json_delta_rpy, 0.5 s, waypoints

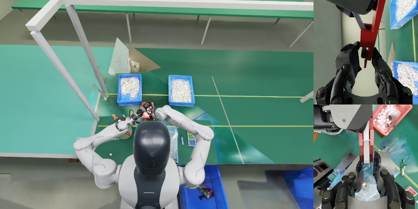R 491 9 330, 38 40 -83, 71 -71 -2, 22. L 545 67 333, 72 -70 1, 5 3 -100, 19. Camera -108 -20 1408, 55 -1 -84, 2 -100 2

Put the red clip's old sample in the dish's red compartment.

{"right": {"position": {"x": 0.3, "y": 0.1, "z": -0.8}, "rotation": {"roll": -0.6, "pitch": -0.3, "yaw": 0.1}, "grip": 0.00}, "left": {"position": {"x": 0.0, "y": 0.6, "z": -1.5}, "rotation": {"roll": -0.2, "pitch": -0.1, "yaw": 0.0}, "grip": 0.05}}
